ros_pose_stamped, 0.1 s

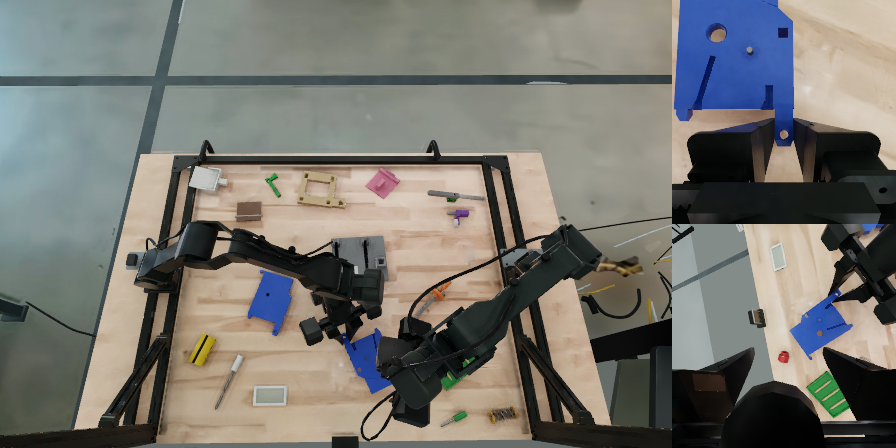R -250 -96 197, -19 35 -92, 95 -19 -27, 80. L -154 -2 43, -52 -14 -84, -39 92 8, 14. Camera -302 28 1027, 42 -1 -91, 0 -100 1
right_pose: {position: {x: -0.2504, y: -0.0959, z: 0.1965}, orientation: {x: -0.770, y: -0.605, z: -0.034, w: 0.200}}
right_gripper: {position: 0.0798}
left_pose: {position: {x: -0.1535, y: -0.0022, z: 0.0429}, orientation: {x: 0.205, y: -0.938, z: 0.016, w: 0.278}}
left_gripper: {position: 0.0139}

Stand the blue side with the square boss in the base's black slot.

right_pose: {position: {x: -0.2504, y: -0.0960, z: 0.1963}, orientation: {x: -0.770, y: -0.605, z: -0.034, w: 0.199}}
left_pose: {position: {x: -0.1375, y: -0.0064, z: 0.0583}, orientation: {x: 0.135, y: -0.953, z: 0.072, w: 0.262}}
left_gripper: {position: 0.0000}
